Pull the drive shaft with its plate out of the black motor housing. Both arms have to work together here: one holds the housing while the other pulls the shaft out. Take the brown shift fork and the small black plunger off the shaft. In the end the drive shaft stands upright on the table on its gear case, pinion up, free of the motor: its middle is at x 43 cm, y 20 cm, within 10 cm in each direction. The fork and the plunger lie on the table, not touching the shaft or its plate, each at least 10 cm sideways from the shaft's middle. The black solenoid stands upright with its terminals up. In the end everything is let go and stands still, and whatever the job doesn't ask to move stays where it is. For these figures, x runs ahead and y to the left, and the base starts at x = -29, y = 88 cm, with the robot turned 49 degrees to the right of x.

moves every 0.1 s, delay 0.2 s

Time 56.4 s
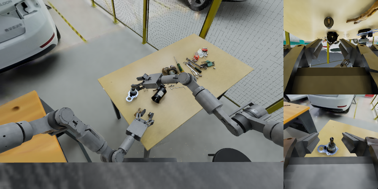C556 R491676395427557538546500589060e600627301 L517698351544534583412500547045e430616302 E500556

B496492521
B496493521
B496493521
B496493522
B495492522
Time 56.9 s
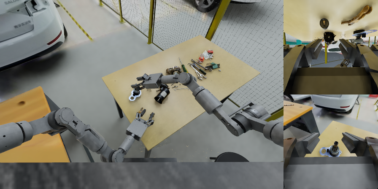C556 R491676395427557538546500589060e600627301 L516698351544534583412500547045e430616302 E500556

B495492522
B495492522
B495492522
B496492522
B496493521
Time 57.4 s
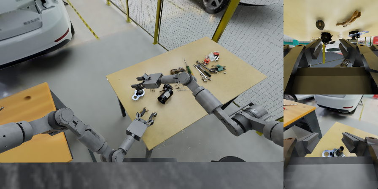C555 R485676399427557538547500588060e593627303 L510698354544534583412500547045e424616306 E500556

B496493521
B496493521
B495492522
B495492522
B495492522
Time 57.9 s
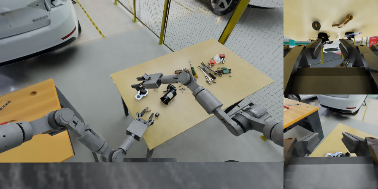C555 R485676399427557538547500588060e593627303 L510698354544534583412500547045e424616306 E500556

B495492522
B496493522
B496493522
B496493521
B495493521
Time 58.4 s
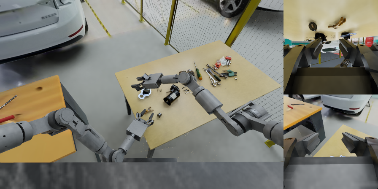C556 R483682395428557539547500588060e590634298 L507705350545534583412500548045e420623302 E500556

B495492521
B495492522
B495492522
B496493522
B496493522
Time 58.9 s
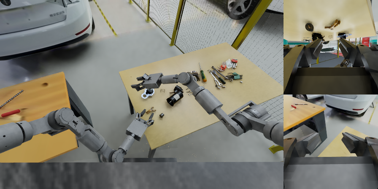C556 R483682394428557539547500588060e590634298 L507705350545534583412500548045e420623302 E500556

B496493522
B496493522
B496492521
B496492521
B496492521
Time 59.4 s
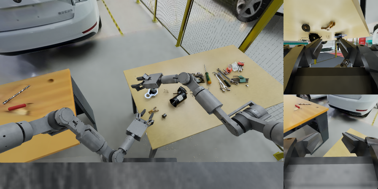C555 R487676398427557538546500589060e595627303 L512698354544534583411500547045e425616305 E500556

B496492522
B496492522
B496492522
B497492522
B497492521
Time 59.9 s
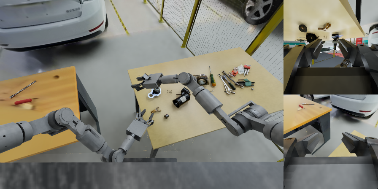C555 R487677396428557539548500588060e594629299 L512700352546534582413500548045e424618305 E500556

B497492521
B497492522
B497492522
B498492522
B498492522
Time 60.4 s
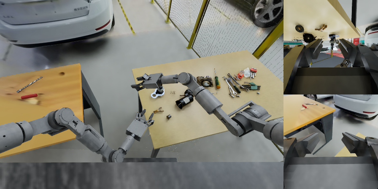C555 R487677396428557539548500588060e594629299 L512700352546534582413500548045e424618305 E500556

B498492521
B498491521
B497491521
B497491522
B497491522
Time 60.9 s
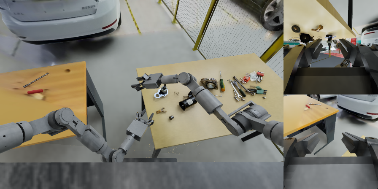C555 R490675397427557537545500589060e599626303 L515697353543534584411500546045e429615304 E500556

B498491522
B498493516
B499495510
B500497506
hold
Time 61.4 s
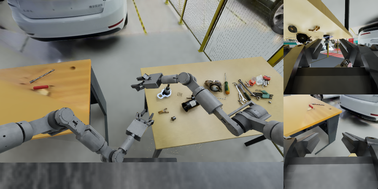C555 R486677395428557538547500588060e594628299 L511699350545534583412500547045e424617302 E500556

hold
hold
hold
hold
R501500500e500500500
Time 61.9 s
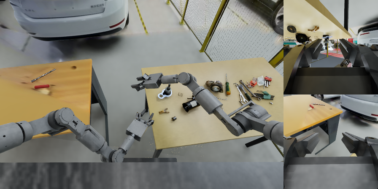C555 R487677395428557539547500588060e594628299 L512699350545534583412500548045e424617302 E500556

R502500501499501500500e500500500
R503499503497503501500e499500501
R504498505496504501500e499499501
R506497507496505501500e498499501
R508497509495506502500e498499501
R509497510493508503500e497499501
R511496511492509503500e497499501
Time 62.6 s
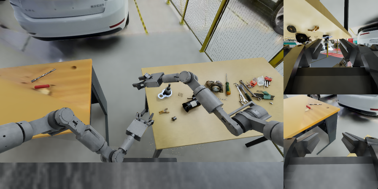C555 R490677397430559540553507584060e594628299 L512699350545534583412500548045e424617302 E500556

R513496512491510503500e497498502
R514496513490512503500e497498502
R516497514490513504500e496498502
R519497515490514504500e496498501
R522497515488515504500e496498502
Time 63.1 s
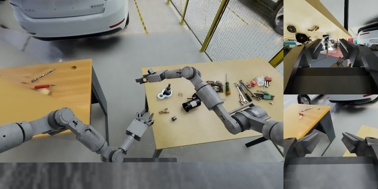C555 R497675404434562543568525569060e592627300 L512699350545534583412500548045e424617302 E500556

R523497516488516505500e496497503
R525498516488517506500e496498502
R528499515487518506500e496497502
R531500515486520506500e495497503
R533501514486521506500e495497503
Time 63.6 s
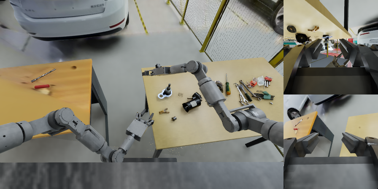C555 R509674412442566548582546536060e590625301 L512699350545534583412500548045e424617302 E500556

R534503513486522506500e496497503
R536504512486523507500e496497503
R538505510486523507500e496497503
R539506508486524507500e496496504
R540507506486525507500e497497503
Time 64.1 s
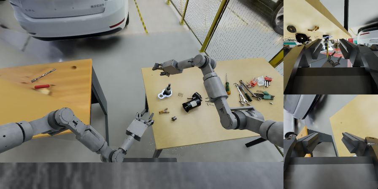C555 R528675419454573550579560485060e588623303 L512699350545534583412500548045e424617302 E500556

R542509503486526507500e497496503
R542509500486526507500e496497503
R542510498486526507500e497496504
R541511496487527507500e497496504
R540512493487527507500e497497503
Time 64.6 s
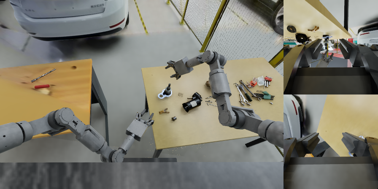C555 R551679421468582548549558434060e586622304 L512699350545534583412500548045e424617302 E500556

R539512490487527507500e497497503
R539512488488527507500e498497503
R537513486488526506500e498497502
R534514484488525505500e498497503
R532513482489525505500e498498502
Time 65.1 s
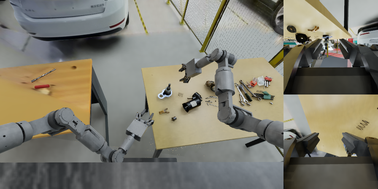C555 R572685416481589541498541409060e585620306 L512699350545534583412500548045e424617302 E500556

R530512481490524504500e498498501
R527512481490523504500e498498502
R526512480491522504500e499498502
R523510480492520503500e498499501
R519510481492519502500e499499502
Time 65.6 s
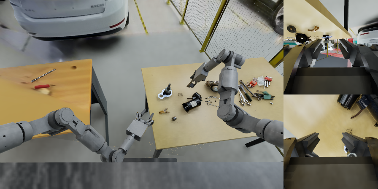C555 R589692406489595529452521415060e584618307 L512699350545534583412500548045e424617302 E500556

R517509482493517502500e500499502
R515507483494514502500e499499502
R513507485494513501500e499499502
R510506487495511501500e500499501
R508503490497508501500e500500500
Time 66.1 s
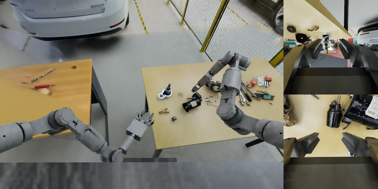C555 R599696396493598519426508433060e583617308 L512699350545534583412500548045e424617302 E500556

R506503493498506500500e500500500
R503502496498503500500e500500501
R501501498e500500501
hold
hold
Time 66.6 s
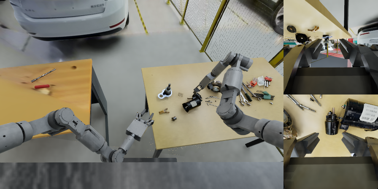C555 R602698392494599515418504442060e583617308 L512699350545534583412500548045e424617302 E500556

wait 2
R498505501
R496510501499499500500
R496511502
R496511502499499500500
R497512501
R499512502
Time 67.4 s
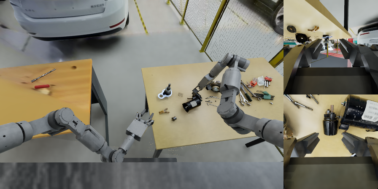C555 R600702393494599513419503441060e584617309 L512699350545534583412500548045e424617302 E500556

R499512502
R499512501
R499511501e509502501
R500511501e510502502
R501510501
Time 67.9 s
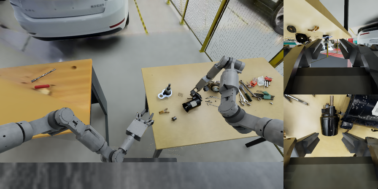C555 R599707394494599513419503441060e585617310 L512699350545534583412500548045e424617302 E500556

R500508501
R499506501
R500506501
R500504500499500500460
R500502500499500500460
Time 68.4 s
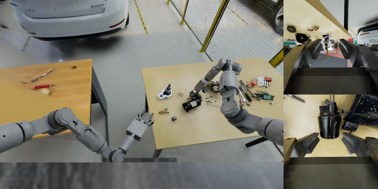C555 R599712394494599513419503441060e588617310 L512699350545534583412500548045e424617302 E500556

R501501500500500500460
R500500500500500500460
R500500500500500500460
hold
R504501504
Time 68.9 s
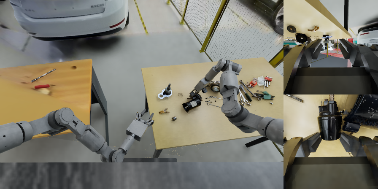C555 R599713394494599512419502441049e589617311 L512699350545534583412500548045e424617302 E500556

R508500508
R510499510
R511500510
R511500510
R510499510
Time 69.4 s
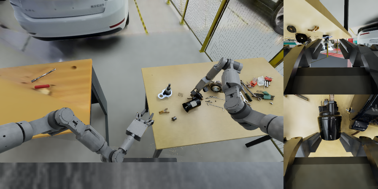C555 R602713397493599512419502441050e592615314 L512699350545534583412500548045e424617302 E500556

R510499511
R510500510
R507500506500500500514
R502500502500500500514
R500500500500500500513
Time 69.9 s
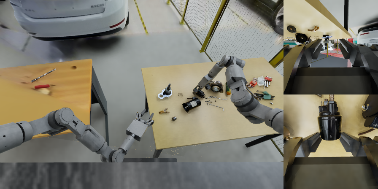C555 R607713402493599512419502441050e598611319 L512699350545534583412500548045e424617302 E500556

R500500500500500500506
hold
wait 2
R502501498506500505500
R503501495511500509500
R503504491512501510500
